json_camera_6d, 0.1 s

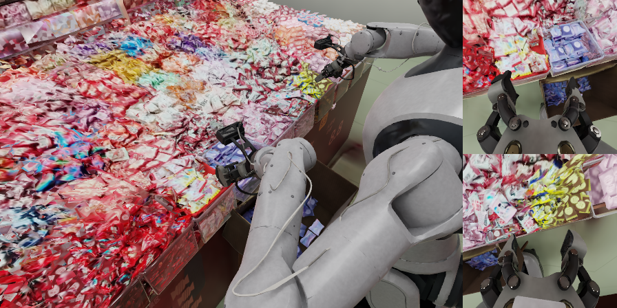R 381 -317 1235, -35 28 90, 80 -42 44, 90. L 9 39 854, -46 9 89, 79 -42 45, 98. Camera 882, 0 -73 -69
{"right": {"position": [0.381, -0.317, 1.235], "rotation": [-0.492, -0.867, 0.076, 0.798, -0.415, 0.437], "gripper": 0.090}, "left": {"position": [0.009, 0.039, 0.854], "rotation": [-0.414, -0.902, -0.122, 0.788, -0.422, 0.449], "gripper": 0.098}}

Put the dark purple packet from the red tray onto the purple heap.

{"done": true}
